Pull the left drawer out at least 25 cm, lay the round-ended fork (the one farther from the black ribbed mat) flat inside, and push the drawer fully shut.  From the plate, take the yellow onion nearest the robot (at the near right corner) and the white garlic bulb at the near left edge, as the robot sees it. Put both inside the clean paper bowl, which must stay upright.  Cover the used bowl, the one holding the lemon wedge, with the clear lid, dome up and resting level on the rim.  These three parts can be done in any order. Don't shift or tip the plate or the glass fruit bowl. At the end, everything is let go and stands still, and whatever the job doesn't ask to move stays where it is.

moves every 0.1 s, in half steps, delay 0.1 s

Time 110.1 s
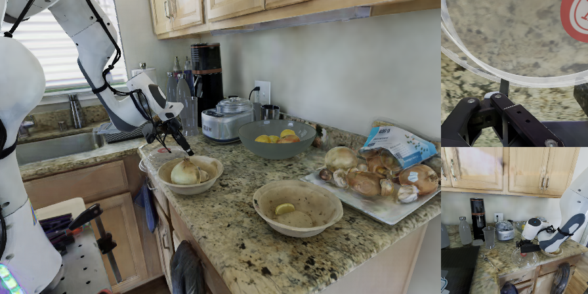C522 R466595485544588517463500593068e402460402

R497492493
hold
hold
R504504503
R501504504
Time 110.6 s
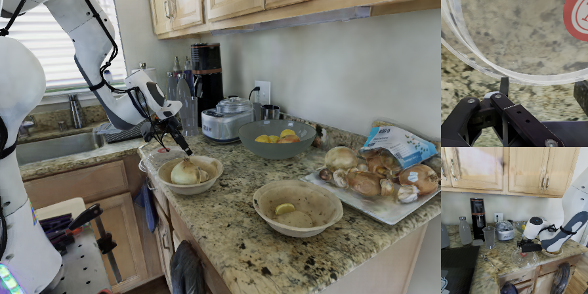C522 R465594484543589517464500593068e402458401

R501504504
R503504505
R503504505
R503504505
R503504505
R503504505
R503504505
R503504505
R503504505
R503504505
R503502505
R502502502
R502500502
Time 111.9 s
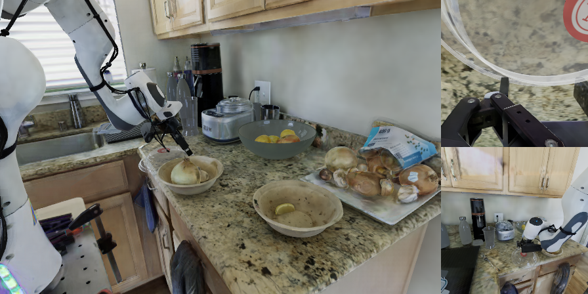C522 R465594484543588517463500593068e402458401

hold
hold
hold
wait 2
R498474498495494493500
R500448498490490488500
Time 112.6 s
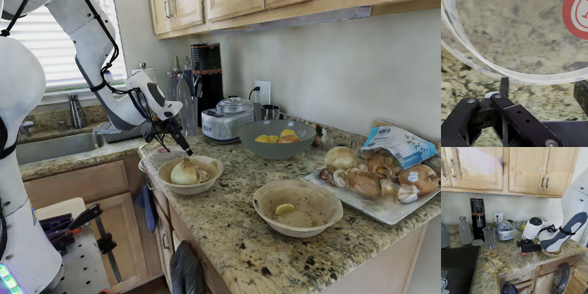C522 R465594485544588517463500593068e401458401

R500410498484484479500
R495380493479480471500
R484364487474478466500
R476362477470476464500
R453394460468474463500
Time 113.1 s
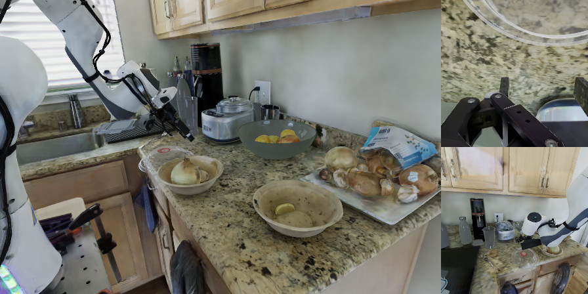C522 R467579487556581516454514588068e394454397

R435428445466474465500
R420464431466474465495
R412486428466474465495
R434492440476484475500
R440494443479484473500
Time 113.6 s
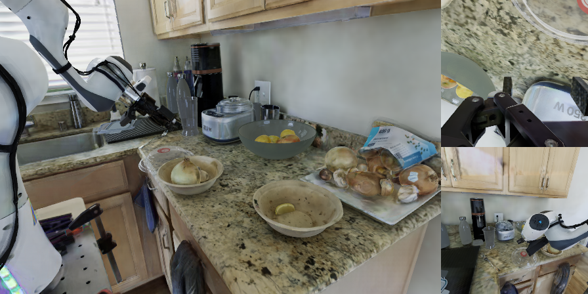C522 R454568482571569514446541574063e379450388

R441492446477482469500
R458492455483486474500
R446492453481484470494
R440492452478482465494
R455490459483486472500
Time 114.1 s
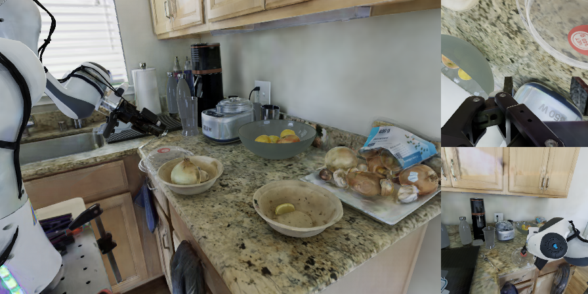C522 R441569475580557516446559559057e367451382

R445490457481484470500
R440488454480482468500
R455486461483486472500
R445488457481484470495
R438490453478482467495
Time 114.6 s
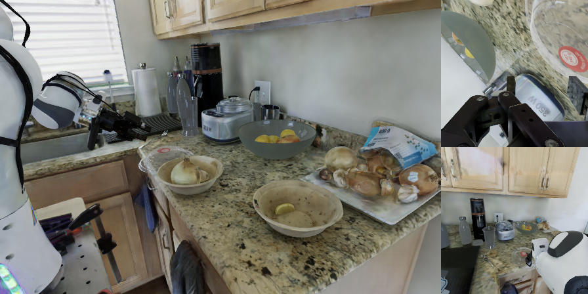C522 R431569470586546520450572548056e358454377

R453492460481486472500
R441494456477484469500
R436492453474480466500
R451492460479484471500
R450500462477482469495
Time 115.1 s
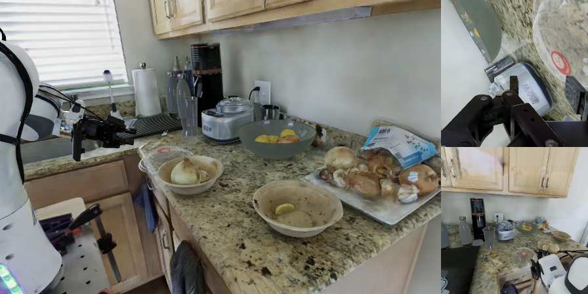C522 R418569464591532528460586532051e349458370

R452510462474480464495
R463536468471478460500
R472558474472476456500
R490574488474476456500
R504582501475478459500
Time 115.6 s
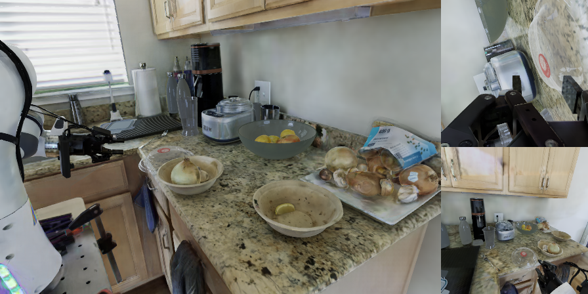C522 R411576459591521536472595516046e343466367

R510576510479480461500
R517572518482482466500
R522566523485486471500
R524556523486490477500
R519536520491494484500
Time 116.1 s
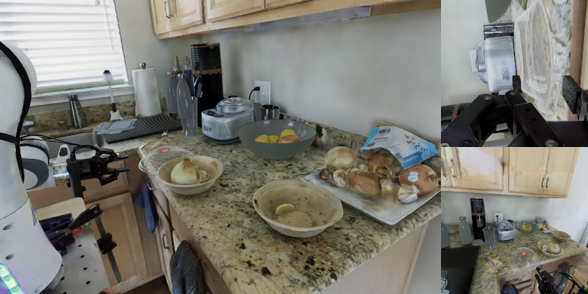C522 R413591460588507546490600502046e335485368

R520522520494498491500
R520510520495500495500
R521506518
R517502516
R518500514
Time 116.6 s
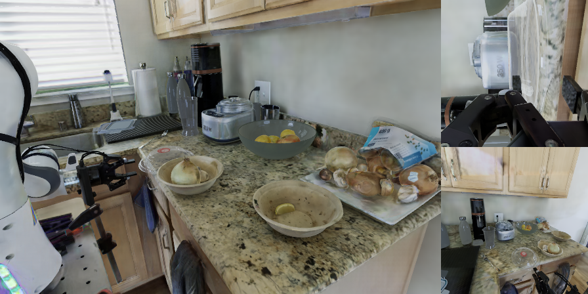C522 R418596463587504549496600499046e335494371

R516500513
R518498514
R518498514
R520498514
R516498513
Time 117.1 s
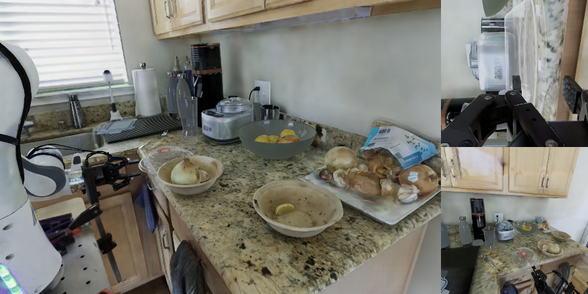C522 R420598464587504548496600499046e336495373

R510496510
R507494507
R503492507
R503492507
R503492507
R503492505
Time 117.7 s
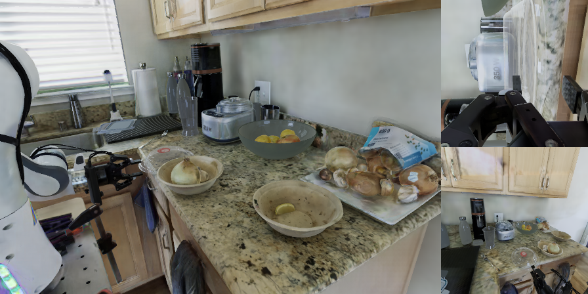C522 R422598465588504548496600499046e337496374

R502494502
hold
hold
hold
hold
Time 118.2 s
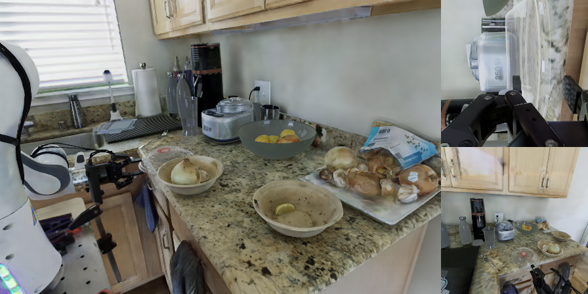C522 R422597466588504548496600499046e337496374

R498500498498500500460
R498500498498500500460
R498500498500500500460
R498500498500500500466
R498500498500500500475
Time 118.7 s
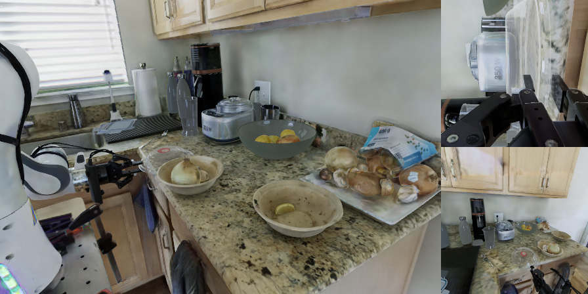C522 R422597466588504548496600498015e337496374

R498500498500500500485
R498500498500500500491
R498500498500500500491
R498500498500500500491
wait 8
R498472500
R496446499
R494408501
R494376501
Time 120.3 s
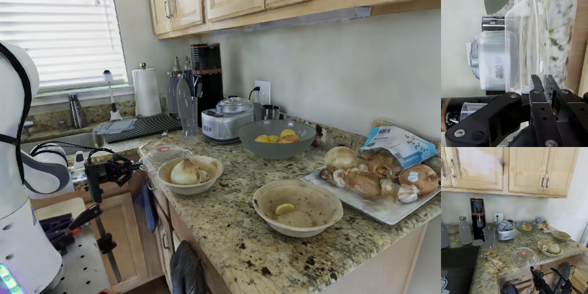C522 R421594467587504549497600498009e337492372

R504356489
R517350475
R547360446497506504491
R570374424497508504491
R578404415497510506491
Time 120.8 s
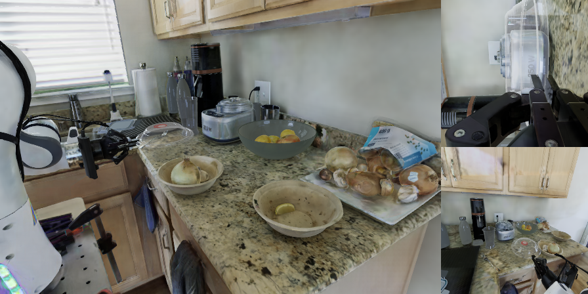C522 R424571465587502549499600499009e338476367

R575426417498510508491
R570440424500508508491
R550456444503504507491
R549462446503506507491
R553466447505506507491
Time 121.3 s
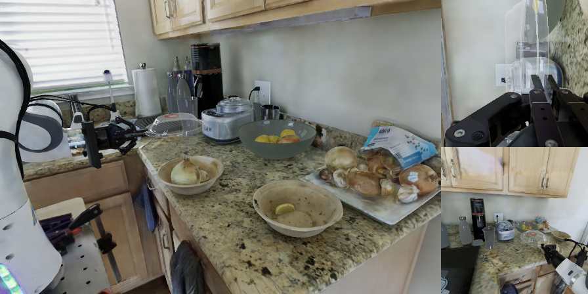C522 R438559451590504544498600495009e342462361

R562466443505508507491
R552470455507506507491
R552476451507508507491
R555480450507508507491
R562482445507508505491
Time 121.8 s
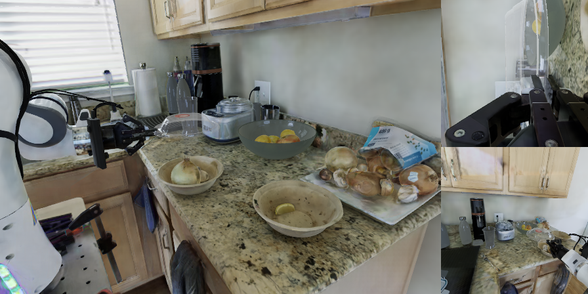C522 R448557441591506540496600495009e344458360

R551482457507508505491
R554482455507508505491
R558484454507508505491
R567484448507510505491
R559484459507510503491
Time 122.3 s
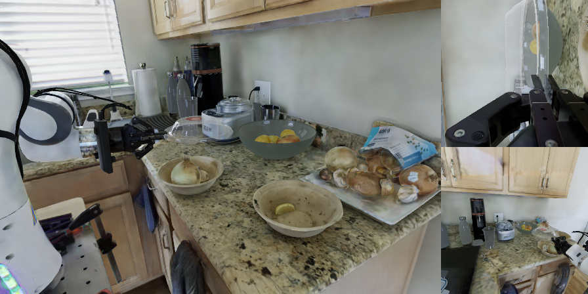C522 R458556430593508536494600494009e345457360

R561486457507510503491
R566486456509510504491
R575486451509512506491
R565486462509510504491
R567486460508512502491
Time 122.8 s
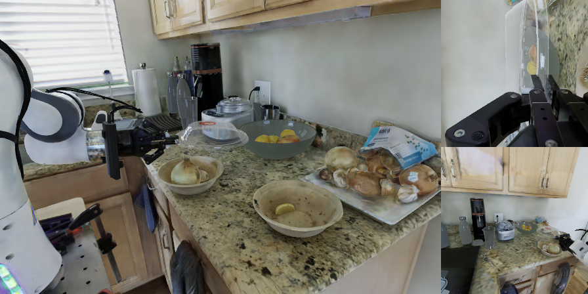C522 R468556419595510531492599494009e347456363

R569488458508512502491
R578490454508512502491
R568488464508510500491
R572488463508510500491
R575490462509510498491
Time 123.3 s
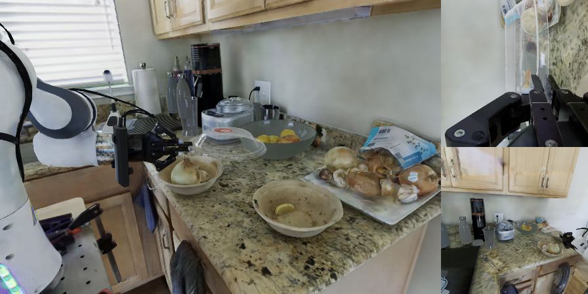C522 R479558408596513525489599494009e350457370

R582494455509510498491
R570492465509510498491
R572498463509510498491
R573504461507510497491
R580508456507510497491
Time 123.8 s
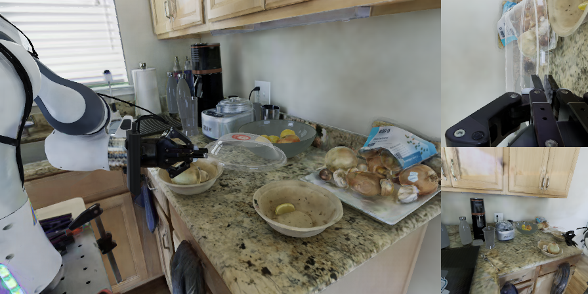C522 R490559398597514519486599495009e355460379

R569504469507508495491
R575504470507508495491e528560567
R577504470505506493491e536562568
R582506465505506493491
R575502472505506493491
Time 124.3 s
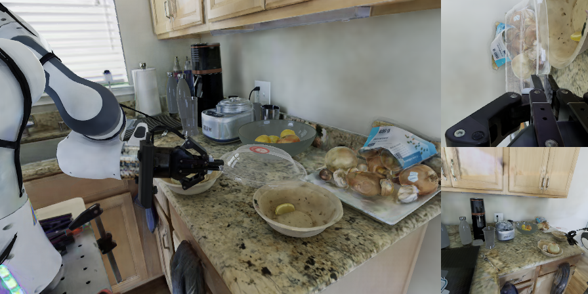C522 R500563387598517513484599496009e362465389

R572502475505506493491
R566498484505504493491
R560498487505502493491
R555496490505502493491
R550494493503502493491
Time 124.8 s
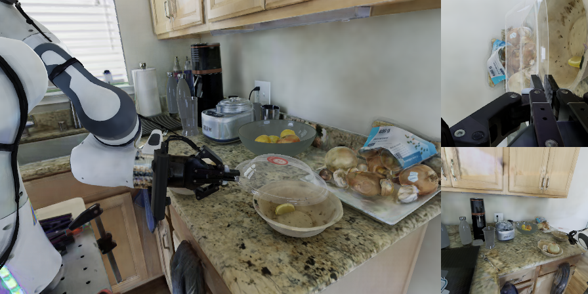C522 R508566380598518509482598497009e370470397

R545492499503500493491
R540490502504500491491
R538490501504500491491
R538490501504500491491
R541490500503500493491
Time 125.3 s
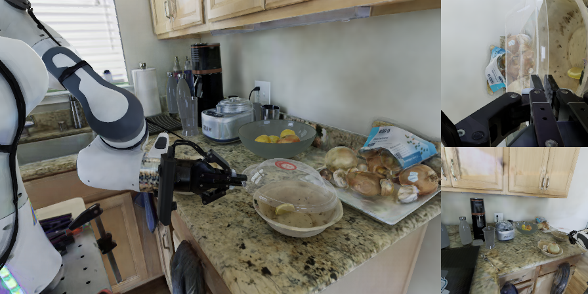C522 R512568376598518507482598497009e374473401

R538488501503498493491
R534486505505498493491
R529486508506498491491
R526486511504498491491
R524486513503498493491
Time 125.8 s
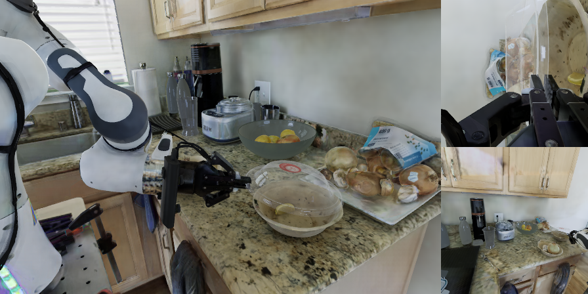C522 R513568375598518506482598497009e375474402

R526484513504498491491
R523486509503500493491
R518488503
R510492500
R504494501
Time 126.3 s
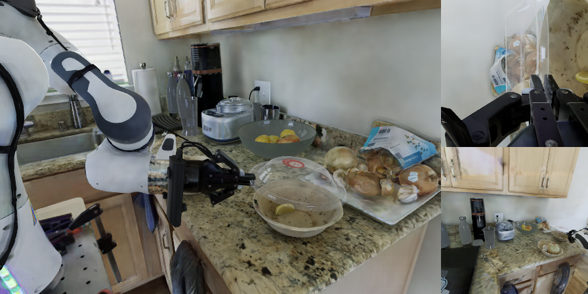C522 R516567377599515508485599499009e376477403

R500494500
R498496500
R498496500
R496496499
R496498499
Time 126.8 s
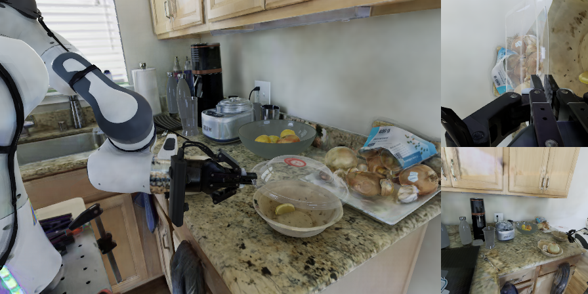C522 R517567377599514507486599499009e376477403

R496498499
R496500501
R496500501
R494500501
R494500501
R494500501
R496500499
R496500497
R497500495
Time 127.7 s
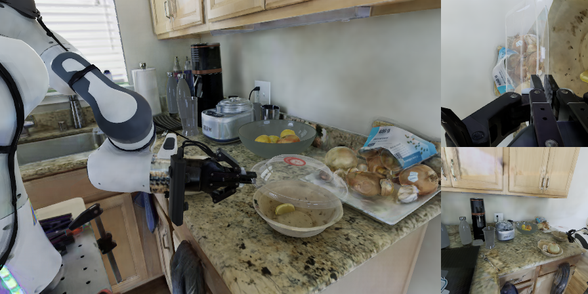C522 R517566377599514507486599499009e375477403

R497500495
hold
hold
hold
hold
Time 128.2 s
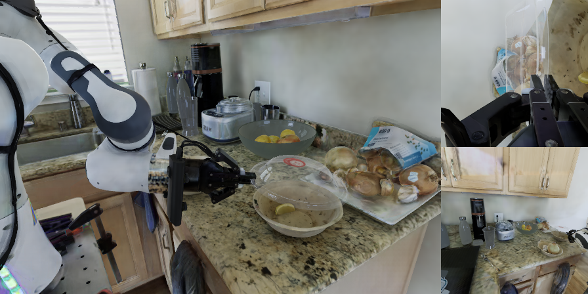C522 R516567376599515507485599499009e376476403

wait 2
R502514500
R502526500
R502532500
R504538501
R508538502
R514536501
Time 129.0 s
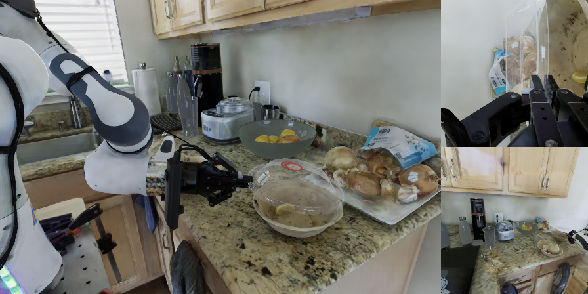C522 R515569376599516506484599500009e375477403

R516534499
R519534498
R517534497
R516532499
R515528499
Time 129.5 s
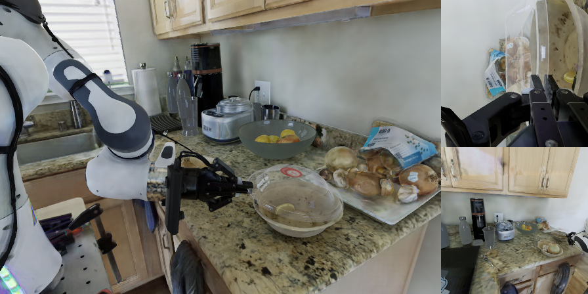C522 R515573376599516506484599500009e377479404

R515522499
R515518497
R515516497
R515516497
R515516497
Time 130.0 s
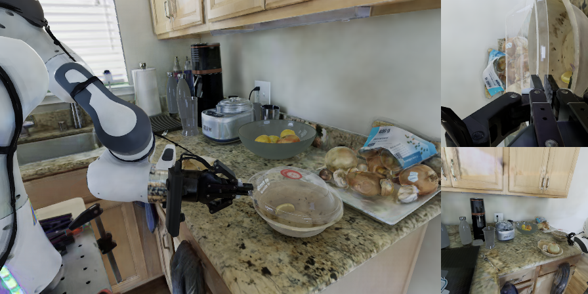C522 R515574377599516506484599499009e377481405

R513514496
R509510498
R504506499
hold
hold
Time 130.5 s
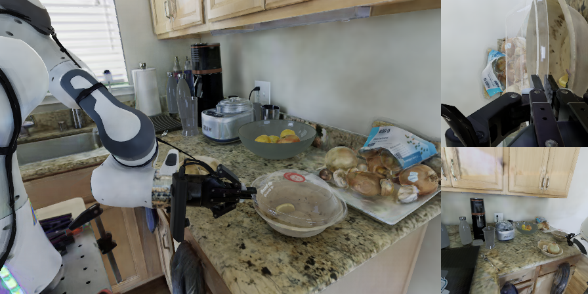C522 R517576376599514507486599499009e379484407

R498496502
R498496502
R498496502
R498496502
R498496502
R498496502
R498496502
R496496501
R496496501
R498496502
R498496500
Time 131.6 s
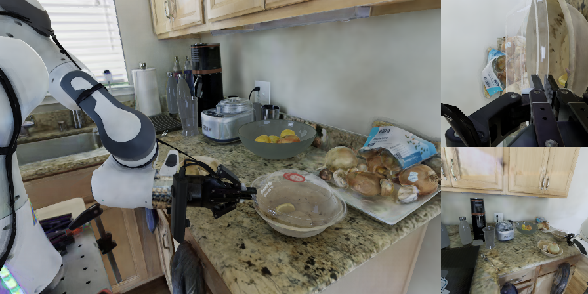C522 R517576376599514507486599499009e378485407

R498496498
R498498498
R496498497
hold
hold
hold
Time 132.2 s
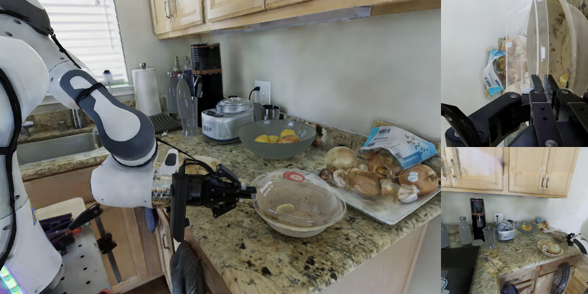C522 R517576376599514507486599499009e378484406

hold
hold
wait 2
R500500500498500500514
R498500500498500500511
R496502499498500500526
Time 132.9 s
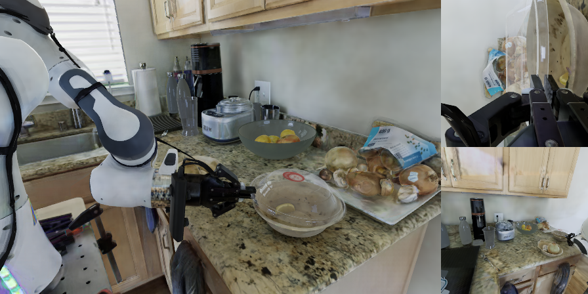C522 R516576376599514507486599499013e378484406

R494504499500500500518
R492506498500500500527
R490508498500500500518
R488510498500500500521
R486512497500500500513
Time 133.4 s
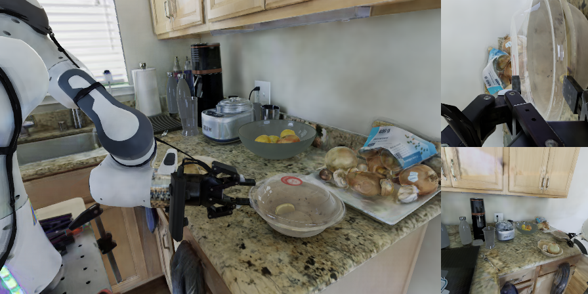C522 R516576376599514507486599499049e377484406

R480512496500500500510
R474508497
R458504496
R442502495
R438482494498500512500
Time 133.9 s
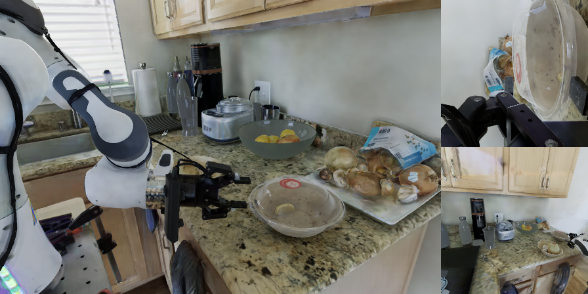C522 R512575376599514507486599499060e374481403

R440464494498500522500
R458438494497500534500
R473420493497502546500
R482414490498504553500e560274379
R482416488499506557500e570280359
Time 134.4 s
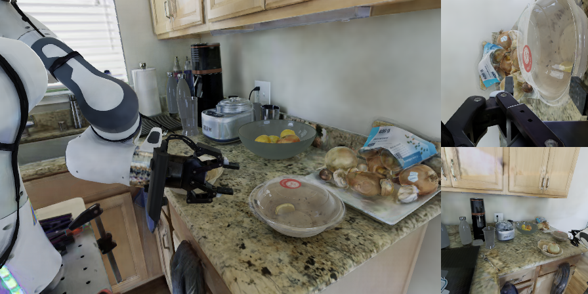C522 R507565377596527508474596495060e369467394

R479454492501504545500
R482486500504500531500
R488504510503496517500
R497502516501496506500
R504494519
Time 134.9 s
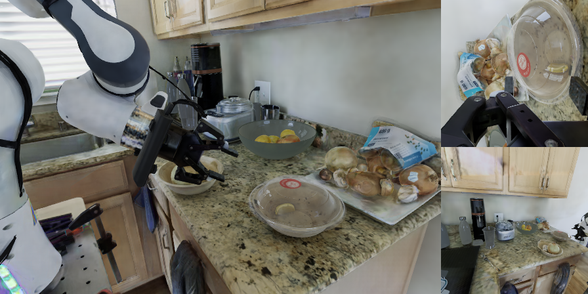C522 R504558373588548505452588497060e378441378

R510486520
R511486518
R511486514
R511488508
R508490502
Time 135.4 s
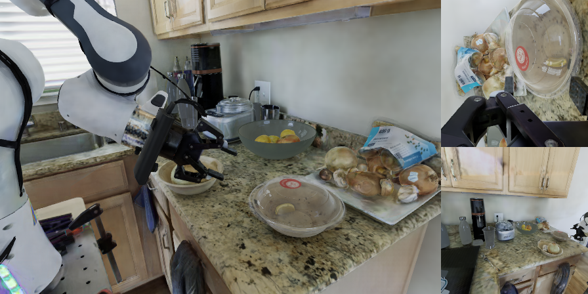C522 R504557376587548507452588496060e378441378

R505494497
R503498496
hold
hold
hold
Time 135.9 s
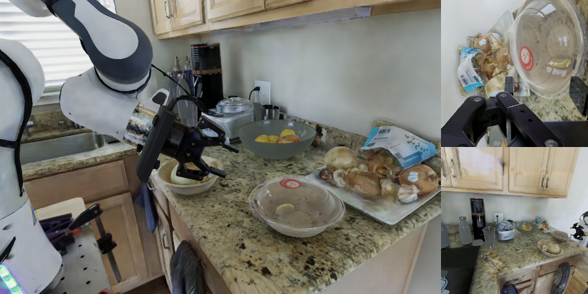C522 R505556375588547506453588496060e377442378

hold
hold
hold
hold
hold
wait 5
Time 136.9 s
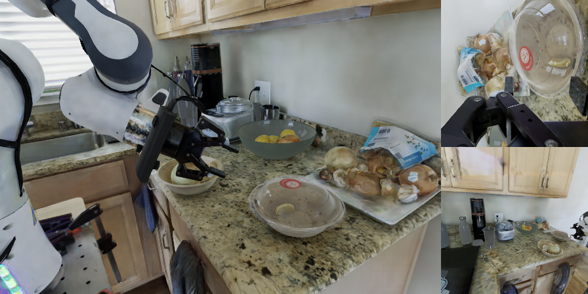C522 R504556376588547506453588496060e377442379

hold
hold
hold
hold
hold
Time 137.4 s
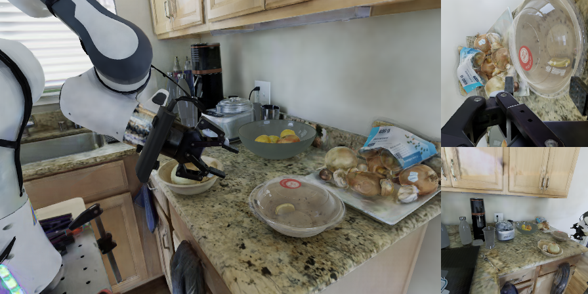C522 R504556376588547506453588496060e377442379

done
